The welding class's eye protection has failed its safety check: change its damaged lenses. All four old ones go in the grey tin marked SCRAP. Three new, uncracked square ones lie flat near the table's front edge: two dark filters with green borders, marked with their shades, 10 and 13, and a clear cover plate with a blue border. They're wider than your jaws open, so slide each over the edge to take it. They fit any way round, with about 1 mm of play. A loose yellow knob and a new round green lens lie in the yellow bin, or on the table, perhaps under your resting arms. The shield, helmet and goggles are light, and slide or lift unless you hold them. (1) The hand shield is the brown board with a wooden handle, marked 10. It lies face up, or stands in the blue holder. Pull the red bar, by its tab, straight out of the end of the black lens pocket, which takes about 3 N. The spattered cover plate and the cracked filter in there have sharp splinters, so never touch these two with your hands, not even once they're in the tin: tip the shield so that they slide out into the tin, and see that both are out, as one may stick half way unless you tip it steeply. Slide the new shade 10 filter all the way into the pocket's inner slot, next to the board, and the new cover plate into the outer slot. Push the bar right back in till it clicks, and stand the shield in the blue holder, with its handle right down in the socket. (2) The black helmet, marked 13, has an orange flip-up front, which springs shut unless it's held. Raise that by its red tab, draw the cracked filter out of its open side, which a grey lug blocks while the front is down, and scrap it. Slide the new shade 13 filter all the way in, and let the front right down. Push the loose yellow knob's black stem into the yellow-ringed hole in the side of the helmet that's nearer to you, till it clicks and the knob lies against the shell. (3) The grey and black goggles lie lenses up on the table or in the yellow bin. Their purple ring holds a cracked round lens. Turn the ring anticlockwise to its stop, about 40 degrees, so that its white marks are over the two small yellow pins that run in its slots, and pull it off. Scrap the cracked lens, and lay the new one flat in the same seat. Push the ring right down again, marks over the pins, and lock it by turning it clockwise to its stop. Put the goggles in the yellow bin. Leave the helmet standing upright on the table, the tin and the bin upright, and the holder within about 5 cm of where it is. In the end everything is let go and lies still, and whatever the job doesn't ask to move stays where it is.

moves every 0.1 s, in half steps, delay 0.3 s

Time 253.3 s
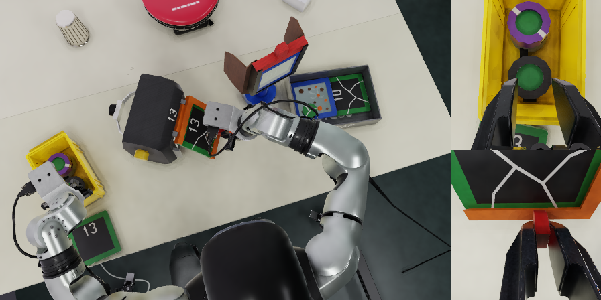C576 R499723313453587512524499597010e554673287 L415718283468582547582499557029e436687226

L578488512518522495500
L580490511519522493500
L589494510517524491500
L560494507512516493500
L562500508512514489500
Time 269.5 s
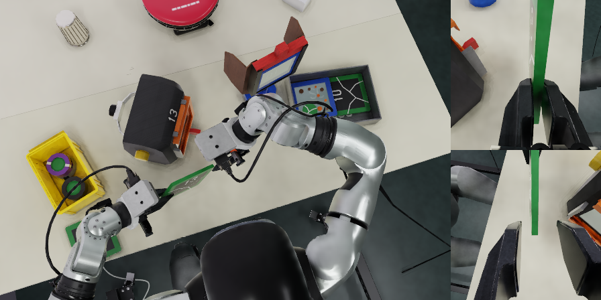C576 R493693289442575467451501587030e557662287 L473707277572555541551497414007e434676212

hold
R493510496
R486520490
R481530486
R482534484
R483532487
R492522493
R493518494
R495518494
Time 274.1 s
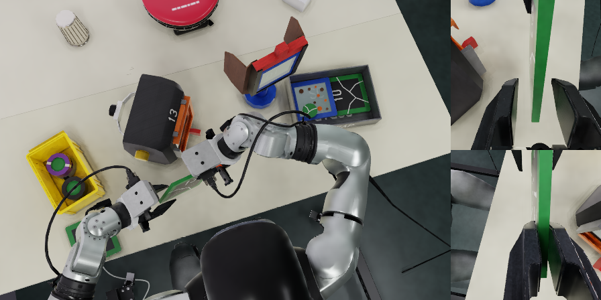C576 R486702284442574467451501587007e553668288 L473707276572556541551496414029e434676212

R537498521514502502494 L449476495492484512500
R558500530520502502494 L452490500490478514500
R563498533523502500494 L460498503488478513500
R562498531525500501494 L462504501487480515500
R564496531527500502494 L460508501485482516500
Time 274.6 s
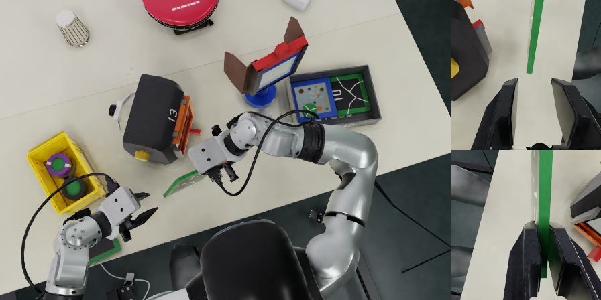C576 R490702288441576472453496588007e557667287 L464703272567561541556494418029e434669207

R571498535529504502494 L459512498484480518500
R542496521518500501494 L469508499490484512500
R541496523520502502494 L465510498492484514471
R550496529522502504494 L459514498491484516471
R570496539528508504494 L451518496487482521484
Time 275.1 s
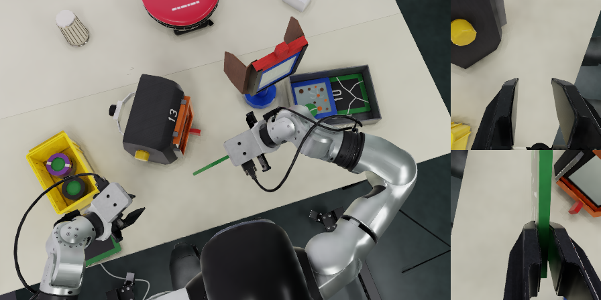C576 R505702296440579490457479588007e571664279 L457704271554573542567492426029e433665208

R565494540530506505494 L445522496488484526500
R567494543532506505494 L441528495490484528500
R563496540529506507494 L441530495490486528500
R568500537530506505494 L442534493493488529500
R571502535530508505494 L438536490495488532500
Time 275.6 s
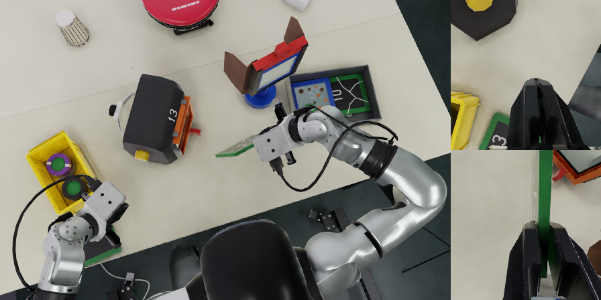C576 R519701304438578507463463585007e579659270 L449707270541582540574496433000e433662209

R572504532528508504494 L440536491499490533500
R573508528526508504494 L442538493503494532500
R578512525526510504494 L442540491505496533500
R581516524527512502494 L446540492507498533500
R583518522525514501494 L446540492509498532500
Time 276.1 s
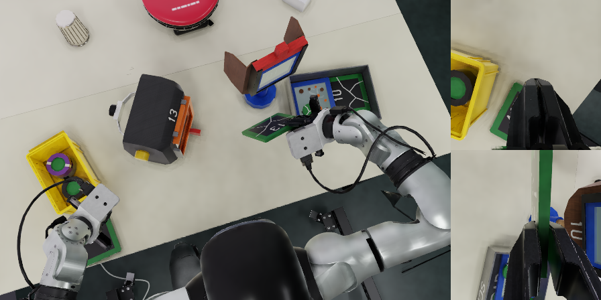C576 R534700312437572529469443576007e583653261 L438715268520590538579509439000e433661209

R586520521525516501494 L448540493511500533500e505530483
R587522522523518500494 L450540492512500531500e505532483
R587526522523522500494 L456540495511502526500
R588530526522524502494 L460536501508502521500
R579532521518524501494 L468532503508502517500
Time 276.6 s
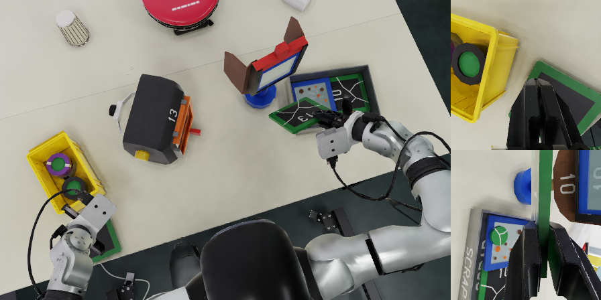C576 R550703318439562548477427565007e584651258 L429724266500590543576528441000e434664207

R578532525518524501494 L474532505503502511500
R574532526517524499494 L477532506500500506500
R570532525517524499494 L481530507
R554522514511518497494 L486524498
R547520512507516496494 L491512495
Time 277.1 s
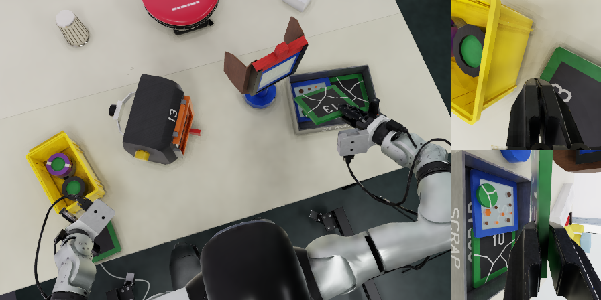C576 R564707324445550567489416554007e584655259 L422731268490587549572540443000e434670206

R540520512507514496494 L494504498
R538524511507514496494 L496500501
R538522507506512495494 L496500501
R536518504504510495494 L494498500
R532516503504510495494 L496498501
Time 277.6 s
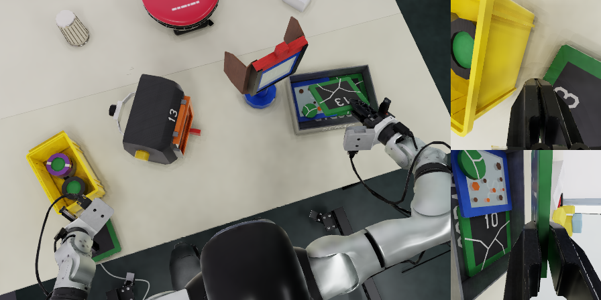C576 R571711329452542577496411546007e585662261 L421735268490587548572540443000e434673207

R530516503504510495494
R529518502502510494494
R529518502502508494494
R525514499499506496494
R520510495499504496494
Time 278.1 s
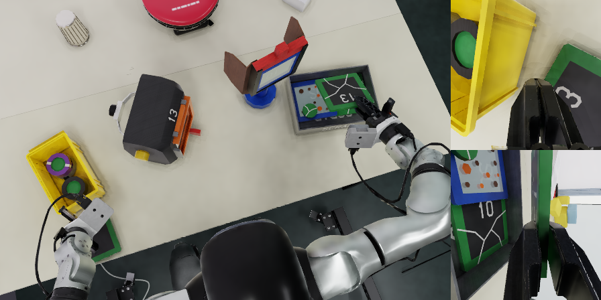C576 R575713331457538582498409541007e584665262 L420734268489587548571541443000e434673207

R517508492
R515508492
R515510492
R515510492497504497494
R512506495
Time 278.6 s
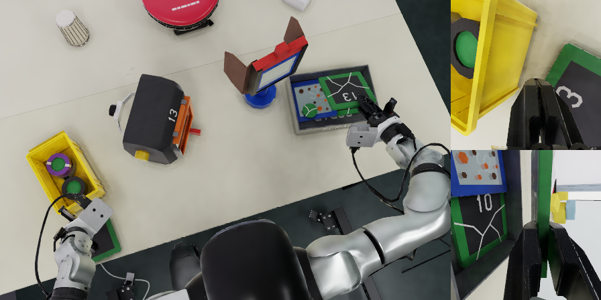C576 R577714332458537583498408539007e584667263 L420734268489587548571541443000e434673207

R507504498
R504500499
hold
hold
hold
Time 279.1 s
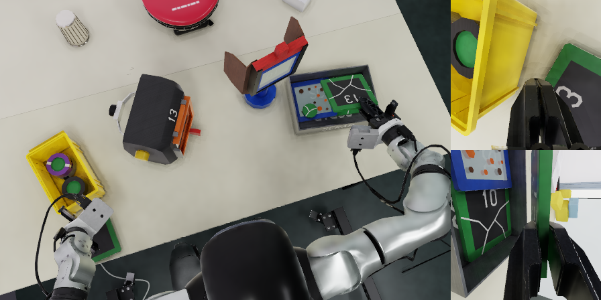C576 R578715331460538583497409541007e584667263 L420734268489587548571541443000e434673207

hold
hold
R501514502 L499510504
R500528506 L497518510
R500544508499500498494 L497528512499502502500
R499550510 L497534510
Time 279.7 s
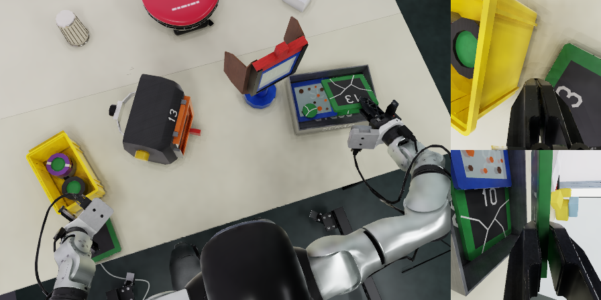C576 R578715331460538583498409541007e584668263 L420735268489587548571541443000e434673208

R500542508 L501528496
R502534507 L505518485
R503520503 L508506473
R499514502 L511506462
R500506500 L516504459
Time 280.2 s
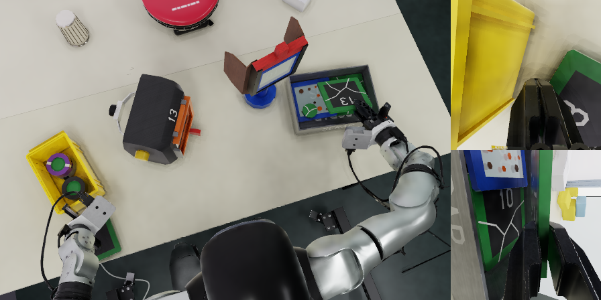C576 R578724333461538584498409541007e581676265 L420740270488587549571541443000e435677209

R496506501 L518502461
R494504500498498499528 L517502470
R494502500498498499528 L516502475
R493498502496498499521 L513494485502494486500
R497494503494498498505 L510484493506488479500
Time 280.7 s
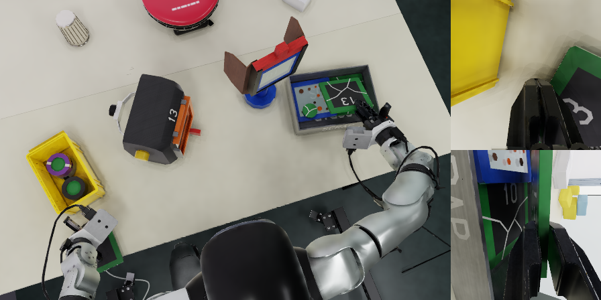C576 R579725334462538584497409540010e580679266 L420740262486586549569544443000e436674204

R498494506482498497500 L509476498512482468500
R498498506470500495500 L505470504518478466500
R498500508460500494500 L508474500521478463500
R498504506456500495500 L513480491522476461500
R499504502456500495500 L515486486522476461500
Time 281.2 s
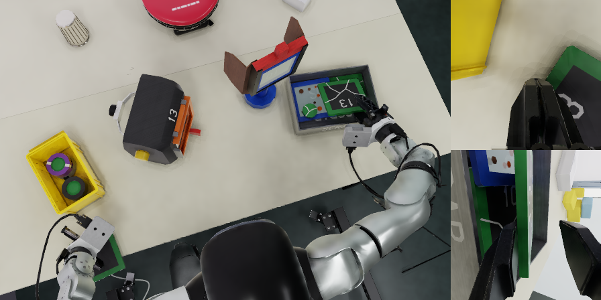C576 R578725334461544581495412546034e580677267 L422738259494586550579536450000e437671200

R501502498457500496500 L513488483522476461500
R508490488471502498500 L513488483521478463500
R513478479484502499500 L514488481520478462500
R515468469492500500500 L514490479520478462500
R502466471494498505500 L514490479520476460500
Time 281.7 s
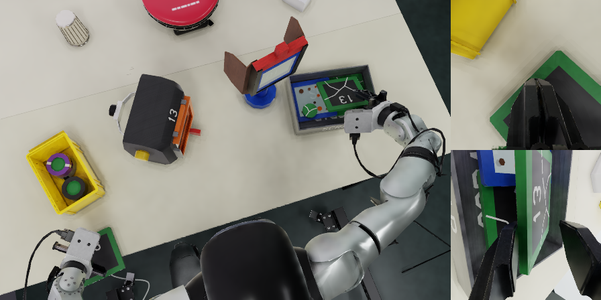C576 R578724335463568563491430571034e578674271 L425735255506578562594517469000e441672193

R484472477492496512500 L513492477520476460500
R465478484489494522500 L514490475520476460500
R438486490485492531500 L514492475520476462500
R429488492481490536500 L514492475518476461500
R416494494477488541500 L511494476518476459500
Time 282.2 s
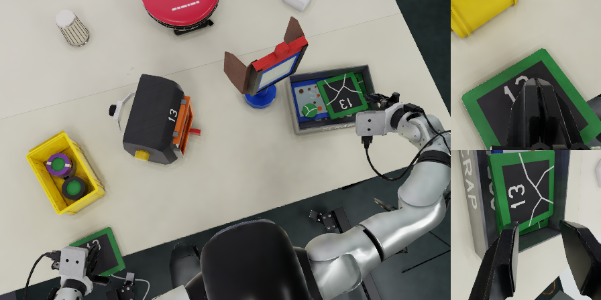C576 R581718329462572558492435576034e582668267 L428733250515565574599493487000e447676188

R412494495477488541500 L511496476518476459500
R413492497478490539500 L511498476518474459500
R411496497477490537500 L511498478520476462500
R432498497483492528500 L508500486514484473500
R435498495483494524500 L508502486512484474500
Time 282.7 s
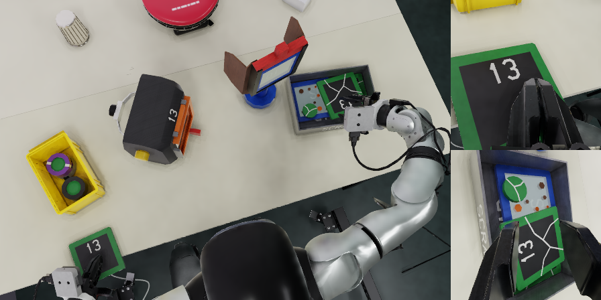C576 R566717327441568543502447585034e580671269 L430732245517550585594466501000e452679185

R427498493481494523500 L511502484512484472500
R423500494481494523500 L511502484510484472500
R422500488479496521500 L508502486510484474500
R418502482478496519500 L508502486510484472500
R411502478475496520500 L509502484513482470500
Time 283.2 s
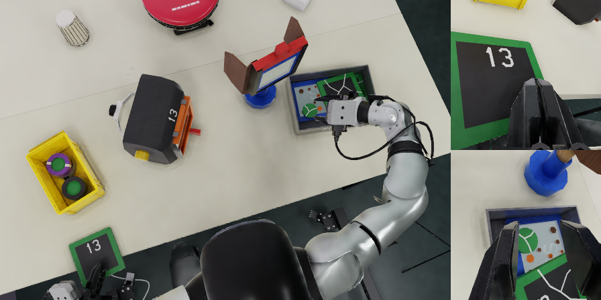C576 R551717326427560531507461592034e578673272 L431732242515538591585448508000e456682184

R414506475477498516500 L509502482512484472500
R413510468479500515500 L509502482512484472500
R411512461480500513500 L509504484510484472500
R437506473486500511500 L508504488508488479500
R438508476486502511500 L508502488509488478500
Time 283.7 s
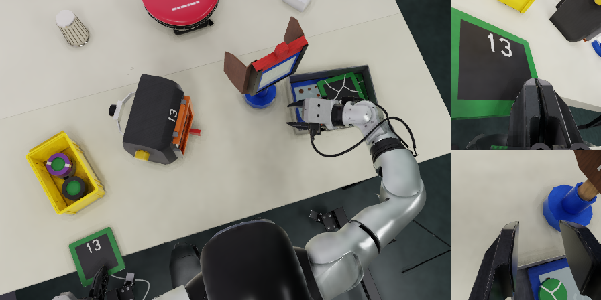C576 R535719322420555521511478597034e577673273 L432732239510528596573433512000e458684183

R430512477490504514500 L508502486509486476500
R412518468487502517500 L509502482510484472500
R436512477490500514500 L508502488508488479500
R435510487493502517500e482538505 L508502488508488479500
R428512496494504519500e473548507 L510502486509488476500
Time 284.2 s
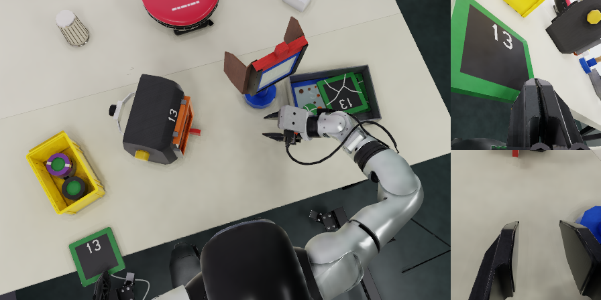C576 R521723316416552518515490598034e576675273 L433732237505520598561422513000e460686183

R411514499497506524500 L511504483510484472500
R440504505502504515500 L508504488508488479500
R440504505502502515500 L508504488508488479500
R438502507504502516500 L508502488508490479500
R428502504503500520500 L508504486509488478500
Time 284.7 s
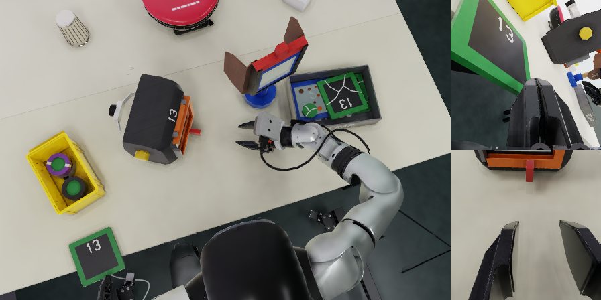C576 R507728313411542518520500598034e571684274 L434733234498513599548413512000e462688184

R442498506504500516500 L508504488508490481500
R453494505504500514500 L507504490505492485500
R468490503504498507500 L507508490509486476528
R479486500505496506500 L507514492514480467528
R484486499503496503500 L504520493516478461520
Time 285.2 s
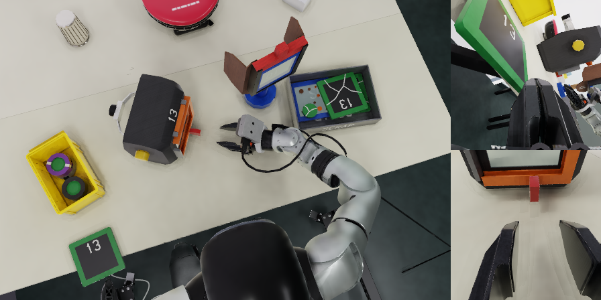C576 R496731314408534521524503597034e564690275 L435733233493507599537408510000e463690184

R484488497503496505500 L504520493513480464500
R485488495503496505500 L504518493509484469500
R485486495503496505500 L504518493510484472500
R488488497503496503500 L504518495511484470500
R490492497 L504520493511484470500
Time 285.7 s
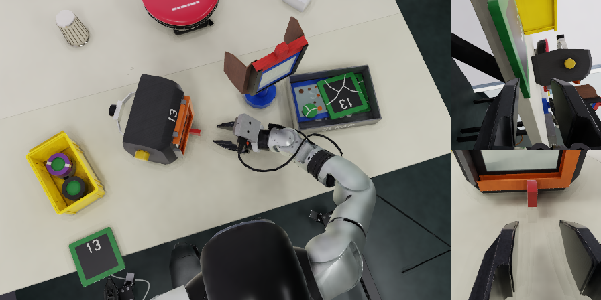C576 R494731315408533522525503597034e562691276 L434735232481500598517401503027e463693187

R496496499 L507514492506488479500
L507508492501494488500
L508504494500498494500
L506504493
L506504493
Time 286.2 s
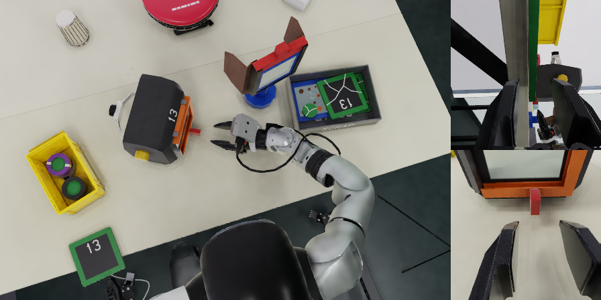C576 R493730315408531522523502597034e561692276 L434738233472497596501400497027e464697190

L506504493
L505500497
L503500497
hold
hold
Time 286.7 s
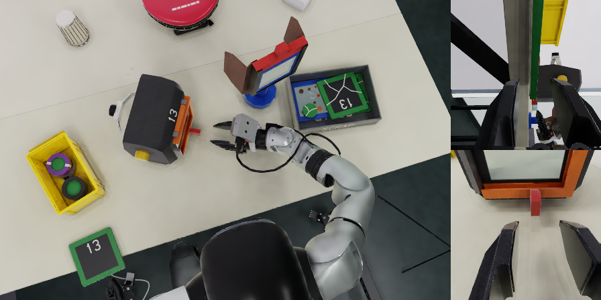C576 R493729315407531522523502597034e561692276 L434739232471497596499400497027e464697190

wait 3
R494502500 L495500509
R489502501 L493500517500498500500
R480506503 L490500528500496500500
R477512506 L485496537502494501500
R471516506 L486496540502492501500
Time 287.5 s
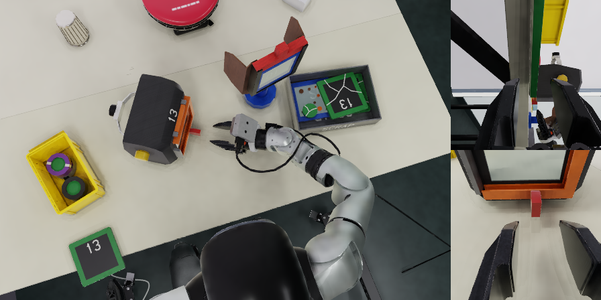C576 R492729314407530521523502597034e561692276 L435739232471498596498400498027e464697190

R473518507 L485496535502494501500
R477518506 L489496530
R484516506 L491496518e513510506
R486514504 L495496511e515510505
R486512504 L500498506
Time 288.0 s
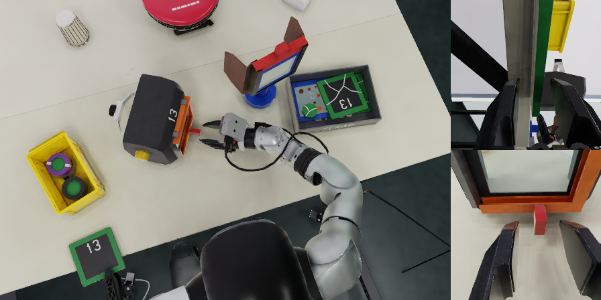C576 R486730315407529521523502597034e555693277 L432739238468499595497400498027e465697190

R485512502 L499498504
R485512502 L500498506
R485512500 L500498506
R492508500 L501498504
R498506499
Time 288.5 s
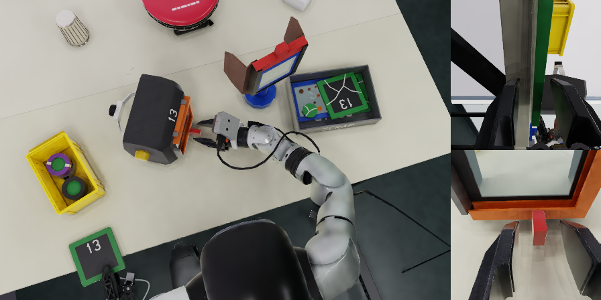C576 R482732317407530522524502597034e551694278 L431739239467499594498400498027e467699191

R501506498
R501506498
R499504498
R497504495
R499504496
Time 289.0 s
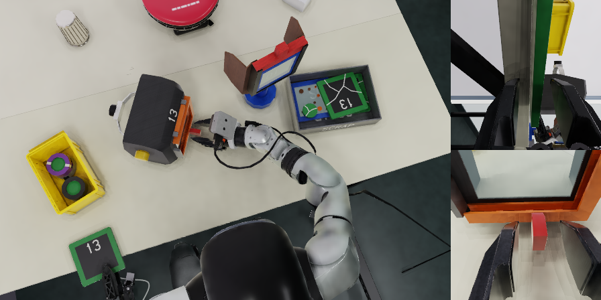C576 R481733317407530522524502597034e549695278 L431739240467498594498400498027e467699191

hold
hold
hold
hold
R500500500500500500466 L500500500500498500473
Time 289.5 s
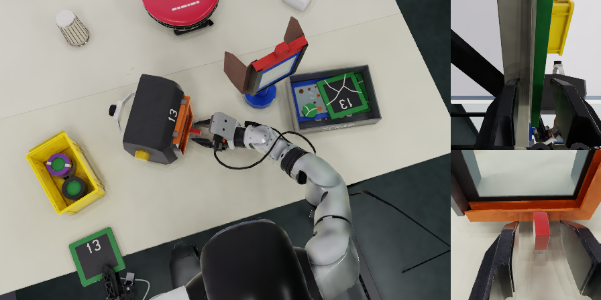C576 R481733317407531522523502597034e549695278 L431739240467498594498400498027e467699191

R500500500500500500466 L500500500500498500473
R500500500500500500479 L500500500500498500486
R500500500500500500491 L499500498500498500494
R500500500500500500491 L499500498500498500494
R500500500500500500491 L499500498500498500494
hold
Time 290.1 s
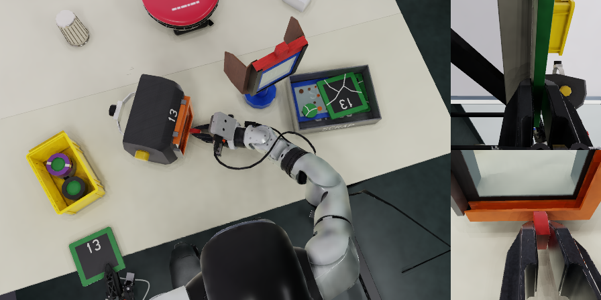C576 R481733317407531522523501597010e549695278 L432739240467498594498400497007e467699191

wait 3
L500486500
L500472500
L504454501501502504494
L509444505502504507494
L526450504498508520494
L539456503497512530494
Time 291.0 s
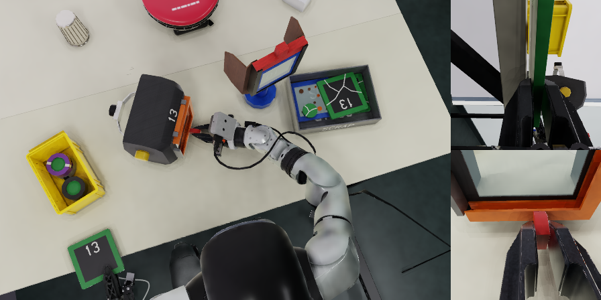C576 R481733317407531522523501597010e549695278 L432737239466500594498400499007e469697189

L549464502493518540494
L552466501491520543494
R502500499499500496491 L553466503489522543494e542480485
R507498498498500493491 L551466505488524540494e537478486
R518496495495500480491 L544462505486526540494
